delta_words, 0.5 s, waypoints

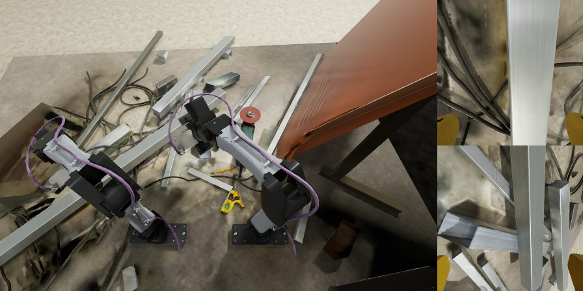R -91 699 475, -41 79 45, -50 -61 62, 91. L -448 767 327, -7 100 -1, -66 -4 75, 79. Camera 907, 1 85 52, 100 -1 0

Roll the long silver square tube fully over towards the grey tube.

R right 0 tipaway 0 close 1 L right 19 up 24 near 15 tipnear 1 tipright 3 open 1
